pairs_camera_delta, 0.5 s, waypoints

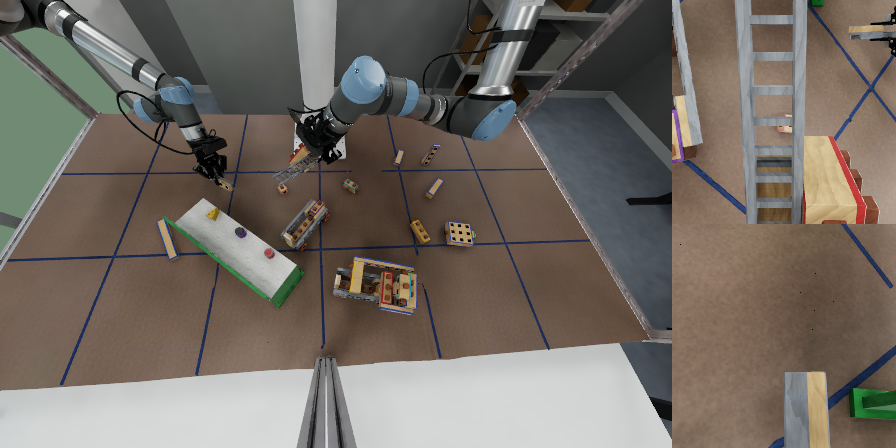R -478 -176 843, 10 77 63, -48 60 -65, 24. L -73 -234 667, -43 14 89, -62 -77 -17, 63. Camera 809, 5 -42 -91

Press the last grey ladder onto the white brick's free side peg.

R: position x=+28 y=-15 z=-15 rotation rx=-8.1 ry=-7.6 rz=-8.2 grip=-24 | L: position x=-31 y=-23 z=+12 rotation rx=-2.0 ry=+7.8 rz=+10.9 grip=-40
